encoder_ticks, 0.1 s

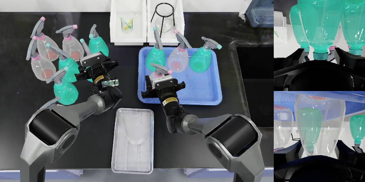R joints 36 115 -45 25 -51 -10, 432 -82 102, 93 24 -29, -25 97 -1, 62. L joints -35 123 -71 -78 -57 44, 497 172 133, 88 39 -27, -41 91 0, 64. Camera 5 5 860, 44 -1 -90, 0 -100 1
2459,3361,1537,2338,1471,1940,62,1651,3443,1245,1155,1394,2548,64

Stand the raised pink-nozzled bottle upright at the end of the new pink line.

2456,3341,1534,2345,1494,1927,21,1630,3434,1251,1132,1376,2558,64
